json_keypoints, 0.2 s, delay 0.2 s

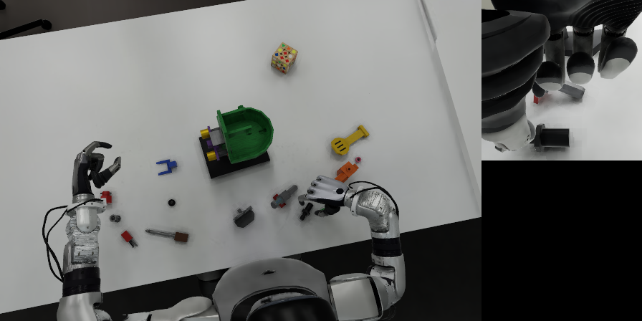R 179 -154 50, -29 29 -91, -71 -71 0, 33, tips -9 -76 134, -10 -122 133, 2 -77 89, 16 -82 84, 33 -86 75. L 358 283 205, 51 -75 -42, 85 49 17, 26, tips -6 77 134, -7 116 132, 3 80 84, 18 83 80, 32 84 73. Camera 136 38 864, 24 -4 -97, -17 -99 0
{"right": {"points": [213.3, -188.1, 159.9, 197.4, -135.1, 50.2, 160.1, -172.4, 50.2], "thumb": [-9.2, -76.2, 133.5], "index": [-10.0, -121.6, 133.0], "middle": [2.3, -77.4, 89.0], "ring": [16.2, -81.6, 83.8], "little": [32.9, -86.5, 74.9]}, "left": {"points": [296.5, 372.8, 255.4, 377.8, 294.2, 209.1, 338.3, 271.4, 201.4], "thumb": [-6.0, 76.8, 133.5], "index": [-6.9, 116.1, 132.4], "middle": [3.4, 79.6, 83.9], "ring": [17.8, 83.0, 80.2], "little": [32.0, 83.8, 73.4]}}

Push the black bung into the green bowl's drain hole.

{"right": {"points": [219.2, -195.9, 146.3, 202.6, -143.6, 36.6, 166.7, -179.1, 36.8], "thumb": [-9.3, -76.1, 133.5], "index": [-10.1, -121.6, 133.0], "ring": [16.1, -81.6, 83.7]}, "left": {"points": [296.5, 372.8, 255.4, 379.7, 295.3, 209.4, 336.3, 270.3, 201.0], "thumb": [-6.0, 77.0, 133.4], "index": [-6.8, 115.8, 132.3]}}
